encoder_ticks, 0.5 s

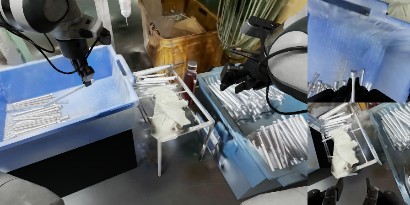R joints 11 -65 -2 -156 10 113 8, 309 -213 427, 34 25 -91, 3 -97 -26, 45. L joints -15 -32 4 -138 2 105 34, 374 230 376, 0 -1 -100, -74 -67 1, 9. Camera -106 -11 820, 67 3 -74, 4 -100 0
2173,1313,2024,270,2163,3339,2136,45,1874,1682,2089,482,2065,3247,2437,9

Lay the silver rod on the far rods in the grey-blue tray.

2236,1361,2064,298,2268,3348,2202,44,1870,1720,2035,555,1953,3184,2232,0
